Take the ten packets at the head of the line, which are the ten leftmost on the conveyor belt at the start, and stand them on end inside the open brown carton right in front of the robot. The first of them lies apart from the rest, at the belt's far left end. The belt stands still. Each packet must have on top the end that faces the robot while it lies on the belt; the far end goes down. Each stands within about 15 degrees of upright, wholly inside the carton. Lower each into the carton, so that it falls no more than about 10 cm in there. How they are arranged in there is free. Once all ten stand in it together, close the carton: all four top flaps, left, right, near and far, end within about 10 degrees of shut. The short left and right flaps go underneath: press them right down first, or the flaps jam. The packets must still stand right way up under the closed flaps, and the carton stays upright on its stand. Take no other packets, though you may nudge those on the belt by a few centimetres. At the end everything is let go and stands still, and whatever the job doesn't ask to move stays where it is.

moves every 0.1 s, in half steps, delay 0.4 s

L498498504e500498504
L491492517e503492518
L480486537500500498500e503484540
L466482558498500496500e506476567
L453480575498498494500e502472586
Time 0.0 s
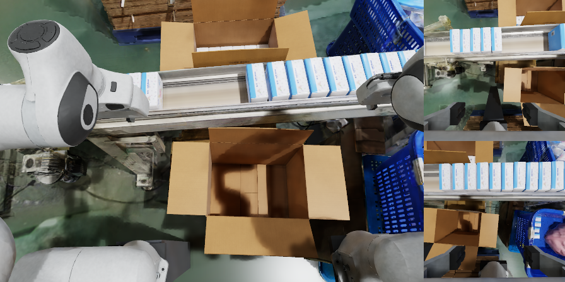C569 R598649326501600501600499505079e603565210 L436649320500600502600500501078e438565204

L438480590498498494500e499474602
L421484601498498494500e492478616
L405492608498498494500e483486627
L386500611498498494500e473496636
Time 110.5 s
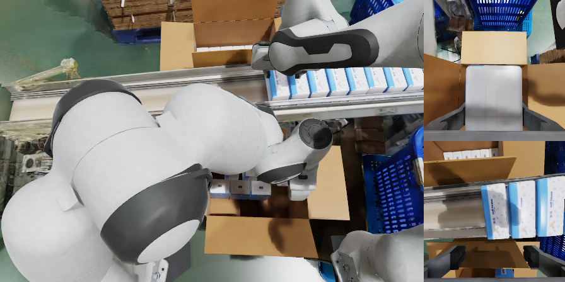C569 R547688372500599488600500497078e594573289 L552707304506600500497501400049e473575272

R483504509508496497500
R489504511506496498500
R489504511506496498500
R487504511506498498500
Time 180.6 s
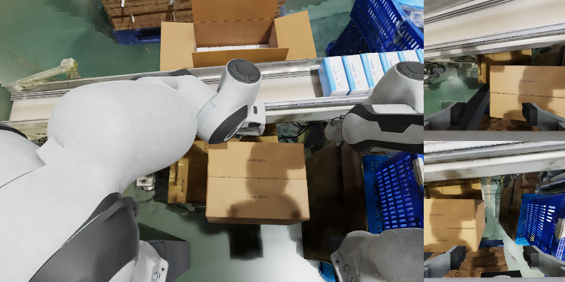C569 R596693318500598482600499497077e598558245 L501690325486599492599514496077e456563256

done
